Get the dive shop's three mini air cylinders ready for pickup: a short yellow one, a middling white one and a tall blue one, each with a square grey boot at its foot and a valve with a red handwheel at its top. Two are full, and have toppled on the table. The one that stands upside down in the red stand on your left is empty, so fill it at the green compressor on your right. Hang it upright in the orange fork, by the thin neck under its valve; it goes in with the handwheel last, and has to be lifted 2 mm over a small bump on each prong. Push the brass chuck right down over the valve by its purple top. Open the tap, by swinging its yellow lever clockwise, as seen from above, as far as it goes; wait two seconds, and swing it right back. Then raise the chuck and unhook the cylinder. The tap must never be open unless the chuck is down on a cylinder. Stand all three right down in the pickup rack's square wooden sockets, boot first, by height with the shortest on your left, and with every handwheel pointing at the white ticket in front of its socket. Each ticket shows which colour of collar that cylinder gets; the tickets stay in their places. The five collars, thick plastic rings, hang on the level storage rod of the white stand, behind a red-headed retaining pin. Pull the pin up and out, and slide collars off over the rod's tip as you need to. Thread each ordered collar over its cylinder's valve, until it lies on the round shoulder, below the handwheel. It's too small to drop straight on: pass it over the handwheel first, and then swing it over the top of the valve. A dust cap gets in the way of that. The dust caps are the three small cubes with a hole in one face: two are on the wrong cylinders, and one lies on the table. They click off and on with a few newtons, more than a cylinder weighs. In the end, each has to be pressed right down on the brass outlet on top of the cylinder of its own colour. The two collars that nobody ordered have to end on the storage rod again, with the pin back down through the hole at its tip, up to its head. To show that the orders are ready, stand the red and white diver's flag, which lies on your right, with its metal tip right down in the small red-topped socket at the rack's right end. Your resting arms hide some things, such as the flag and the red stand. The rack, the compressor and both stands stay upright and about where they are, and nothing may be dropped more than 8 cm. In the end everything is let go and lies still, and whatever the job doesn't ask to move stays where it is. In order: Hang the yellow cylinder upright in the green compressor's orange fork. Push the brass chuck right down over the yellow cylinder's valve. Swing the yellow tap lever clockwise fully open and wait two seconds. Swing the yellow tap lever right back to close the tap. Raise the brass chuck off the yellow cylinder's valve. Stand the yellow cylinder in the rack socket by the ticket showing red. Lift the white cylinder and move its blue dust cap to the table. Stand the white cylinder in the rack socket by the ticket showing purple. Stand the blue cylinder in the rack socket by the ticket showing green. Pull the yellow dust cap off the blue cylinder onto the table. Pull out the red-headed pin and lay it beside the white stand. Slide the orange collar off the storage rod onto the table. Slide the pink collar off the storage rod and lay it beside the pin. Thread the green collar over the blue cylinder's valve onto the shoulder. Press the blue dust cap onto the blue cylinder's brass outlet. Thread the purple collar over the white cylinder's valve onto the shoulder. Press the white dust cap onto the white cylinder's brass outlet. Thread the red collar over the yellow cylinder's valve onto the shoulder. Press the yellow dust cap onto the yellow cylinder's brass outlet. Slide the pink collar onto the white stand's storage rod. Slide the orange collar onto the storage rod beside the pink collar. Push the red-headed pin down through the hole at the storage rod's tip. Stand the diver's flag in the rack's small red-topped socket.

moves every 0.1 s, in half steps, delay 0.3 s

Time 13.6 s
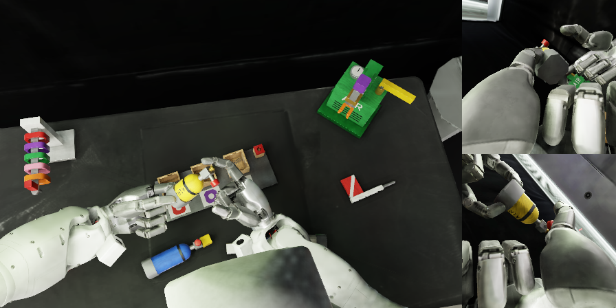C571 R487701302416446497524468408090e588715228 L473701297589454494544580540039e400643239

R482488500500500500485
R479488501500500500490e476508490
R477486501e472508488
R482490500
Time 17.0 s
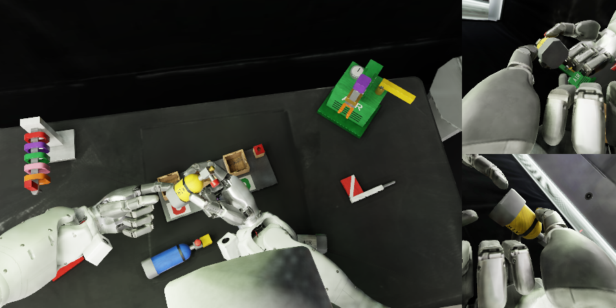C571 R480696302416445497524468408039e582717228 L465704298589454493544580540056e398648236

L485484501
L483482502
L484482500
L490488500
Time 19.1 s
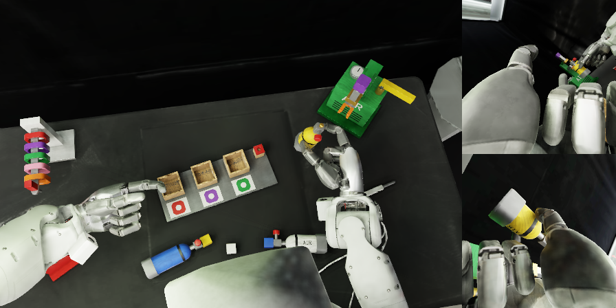C571 R550723337430517569429485431039e585716209 L460701298589454494545580540056e396647232

hold
hold
hold
hold
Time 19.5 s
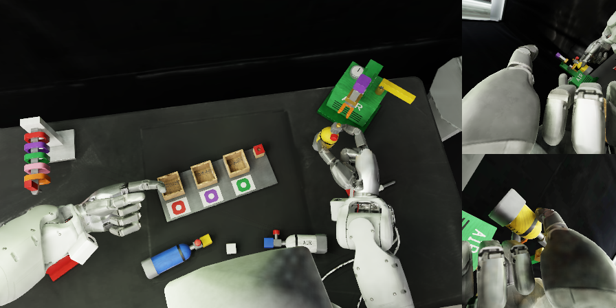C571 R554724338433519571426487434039e585716208 L460701298589454494545580540056e396647232

R506500510501512494490
R513500517501524488490
R512500519501526488490
R512498521503526488490
R506498512501516494490
R506500512501512494490
R511500515502516490490e498502518
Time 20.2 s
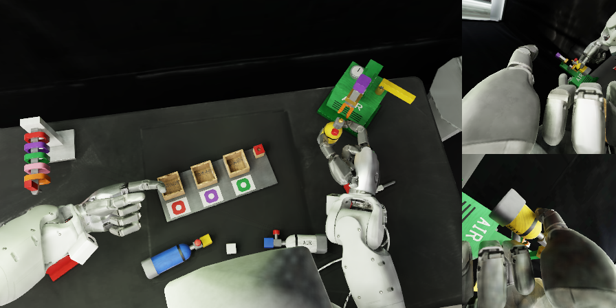C571 R557724342449524583414495449039e581717210 L460701298589454494545580540056e396647232

R508498512501514494490e500502516
R508498512500506498490
R507500514
R508500512500502498490
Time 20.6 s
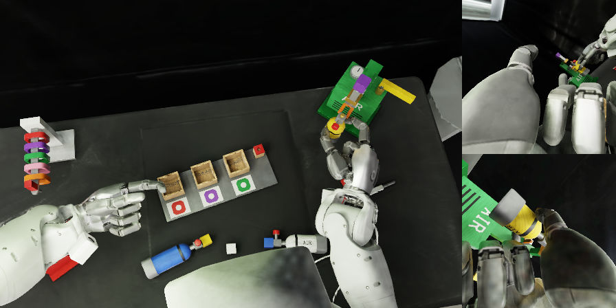C571 R559724345459526588409500458039e579718213 L460701298589454494545580540056e396647232

R505500507
R506500508
R506500510
R506498510
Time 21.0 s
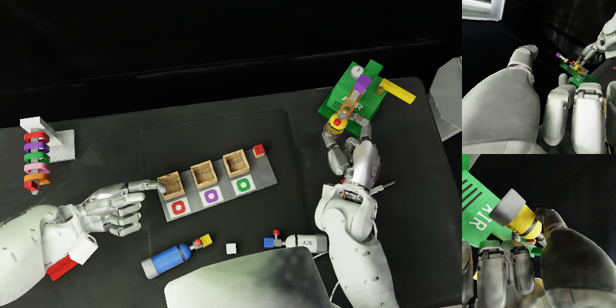C571 R560724347461526588409500459039e579718215 L460701298589454494545580540056e396647232

R505498507
R503500505
R503500505
R505500507
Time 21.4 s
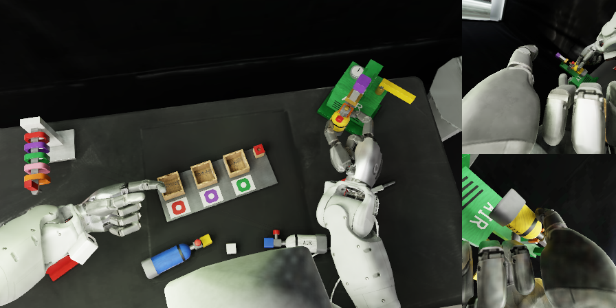C571 R562724348461526588409500459039e579718216 L460701298589454494545580540056e396647232

R503500507
R503500505
R503500505
R503498505
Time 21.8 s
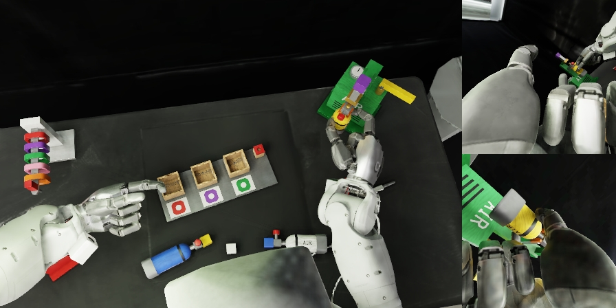C571 R562724350461526588409500459039e579718218 L460701298589454494545580540057e396647232

R503498505
R503500505
R501502504
R502506502
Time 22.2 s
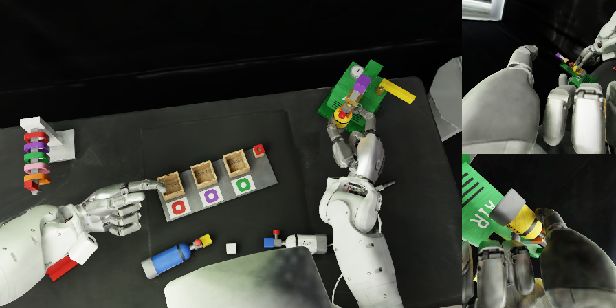C571 R563724351461526588409500459039e579718218 L460701298589454494545580540057e396647232

R502506502
R502504502
hold
hold
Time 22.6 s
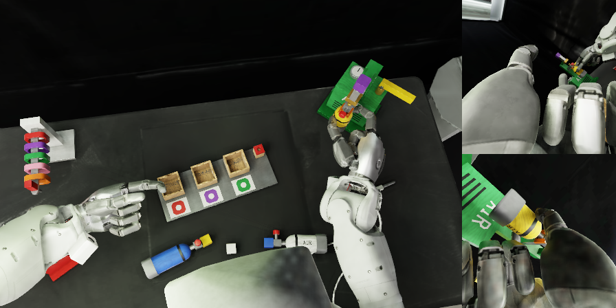C571 R564725351461526588409501459039e580718219 L460701298589454494545580540057e396647232

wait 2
R500502500500500500522
R500500500500500500522
R500500500500500502519
hold
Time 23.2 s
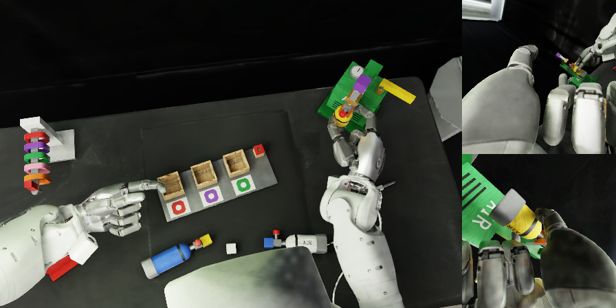C571 R564725352461526588409501459039e579718219 L460701298589454494545580540057e396647232

hold
hold
hold
R505496489
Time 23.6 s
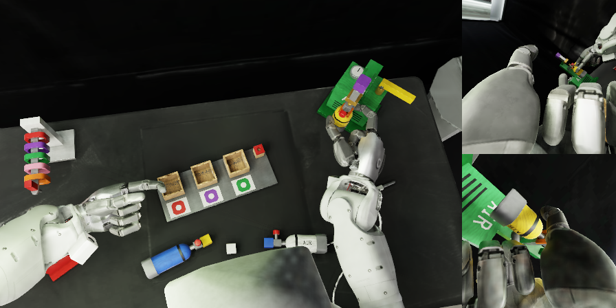C571 R564725352461526588409500459055e580718219 L460701298589454494545580540057e396647232

R508494481
R507498487
R505498489
R507496485
R507498485
R507496487
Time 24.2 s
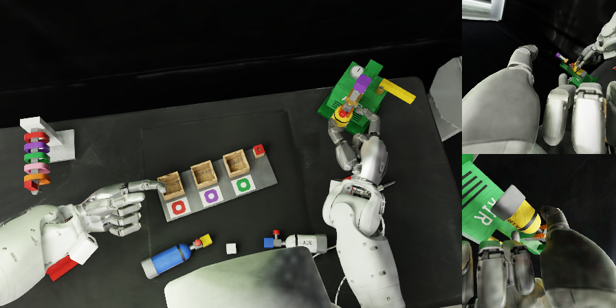C571 R565724348460525588409500459055e581718216 L460701298589454494545580540057e396647232

R507494489
R507496489
R504496491
R505490489500500500492
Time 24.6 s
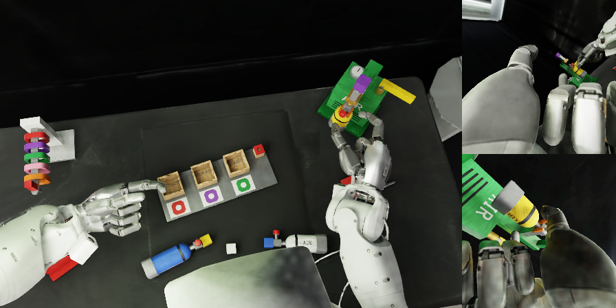C571 R566723345460525588409500459055e582717213 L460701298589454494545580540057e396647232

R507484485500500500492
R510482484500500500489
R508482483500500500494
R504492491e492500488
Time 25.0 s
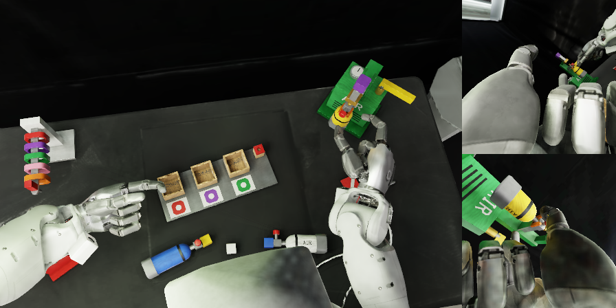C571 R567721343460525588409500459050e583717210 L460701298589454494545580540057e396647232

Re489502495
hold
hold
hold
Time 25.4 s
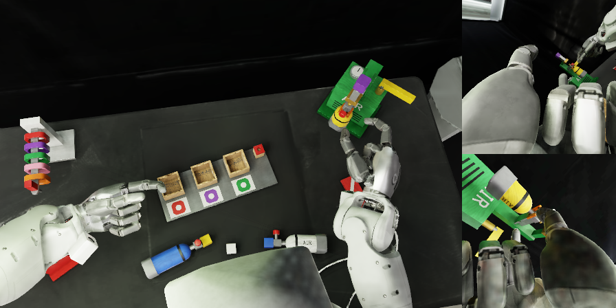C571 R568718341460525588409500459042e583716208 L460701298589454494545580540057e396647232

R505490505500498500500e503500503
R517462516503488503500e513498513
R527426525510478508500e526496522
R530396523516470510500e533494528
R526378514520466511500e535492528
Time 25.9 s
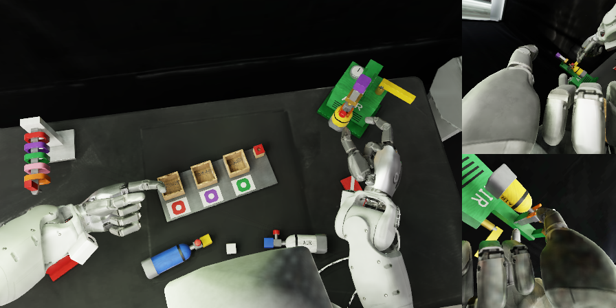C571 R570715342456524587411500455042e585716210 L460701298589454494545580540057e396647232

R518386502521470509500e529492525
R510424494515480505500e519494515
R503470497506492501500e507498506
R500494500
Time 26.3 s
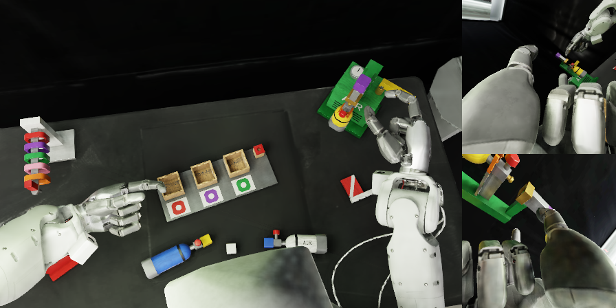C571 R575691345436509576423500436042e590715214 L460701298589454494545580540057e396647232

hold
hold
hold
R486488509502488502500e504500519
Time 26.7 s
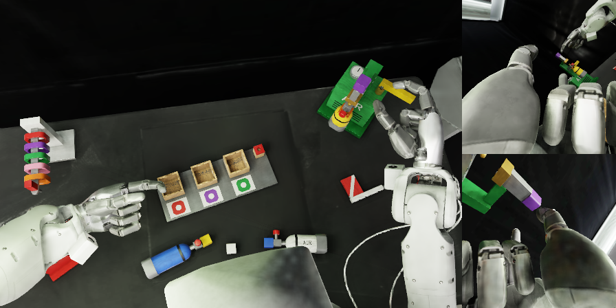C571 R575688345433506574426502433042e592714218 L460701298589454494545580540057e396647232

R460464524504464509500e510496554
R458454521506460512500e514494558
R482474508505480505500e508496528
R498494502
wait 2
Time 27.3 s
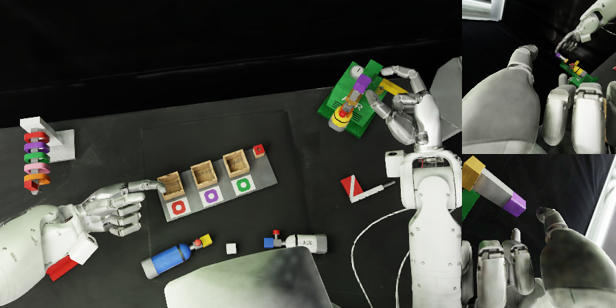C571 R569681348419500559441500419042e594714224 L460701298589454494545580540057e396647232

hold
R493508505
R488514510
R487516511
R488516510
R491510504
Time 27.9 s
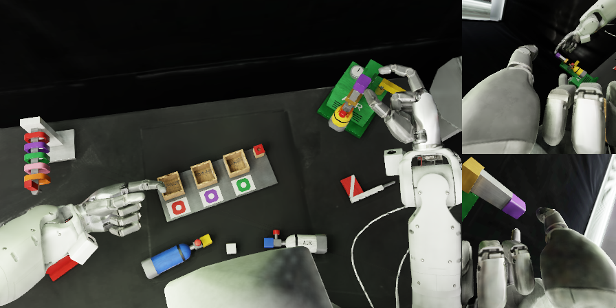C571 R568683349419500558442500419042e593714225 L460701298589454494545580540057e396647232

R493508505
R490510508
R492510506
R493508505
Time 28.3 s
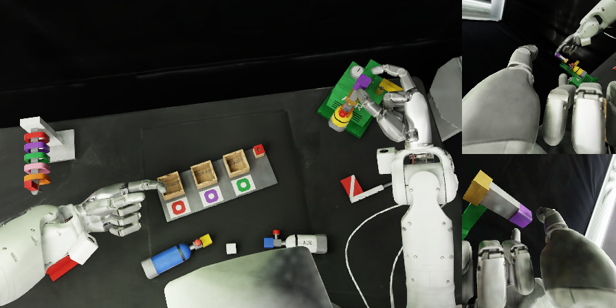C571 R566685351419500558442500419042e592714226 L460701298589454494545580540057e396647232

R493508505
R497506503500498500460
R500502502500498500460
R500500500500500500481
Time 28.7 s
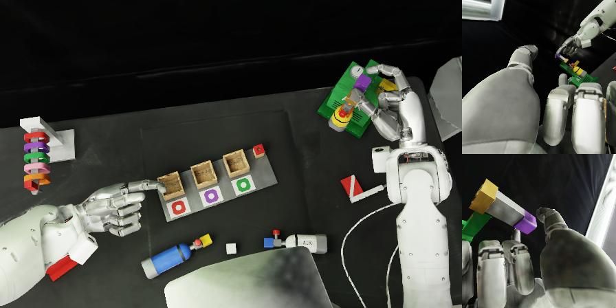C571 R564687352419500558442500419042e591714227 L460701298589454494545580540057e396647232

R500500500500500500481
R500500500500500500481
R500504500
R500510500
R500512500
R500510502
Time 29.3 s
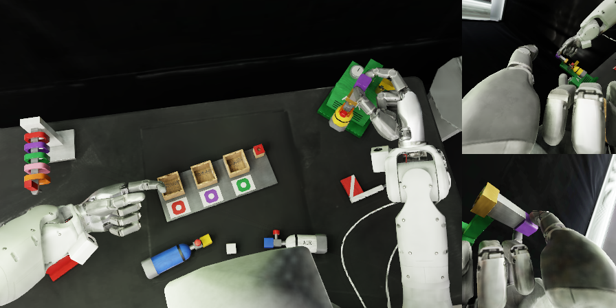C571 R564688352418500558442500418022e591714227 L460701298589454494545580540057e396647232

R500510502
R500510500
R500510500
R500510500
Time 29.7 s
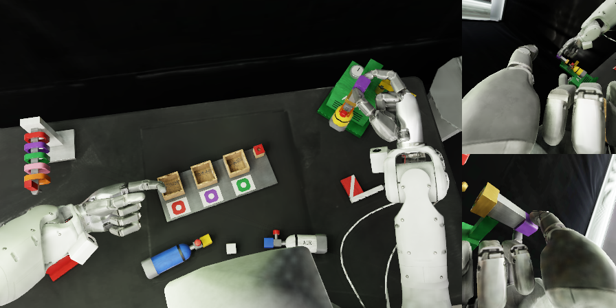C571 R564690352418500558442500418022e591714227 L460701298589454494545580540057e396647232

R500508500
R500508500
R500508500
R500508500
